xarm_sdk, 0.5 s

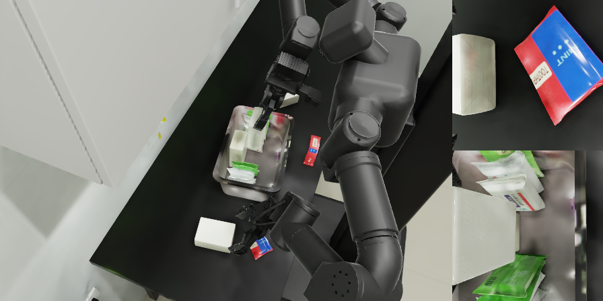R 270 9 240, 29 4 -95, -14 99 0, 84. L 227 334 56, 52 10 -85, -18 98 0, 108. Camera 59 803 1167, 23 -55 -80, -92 -39 1
right.set_servo_cartesian([270.3, 9.0, 240.0, -179.9, 17.3, -171.9])
right.set_gripper_position(660)
left.set_servo_cartesian([227.0, 333.8, 55.5, 180.0, 32.0, -169.6])
left.set_gripper_position(850)

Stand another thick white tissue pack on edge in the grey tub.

right.set_servo_cartesian([269.5, 8.9, 233.8, -179.9, 17.3, -171.7])
right.set_gripper_position(498)
left.set_servo_cartesian([230.8, 334.2, 46.6, 179.9, 32.1, -169.6])
left.set_gripper_position(849)
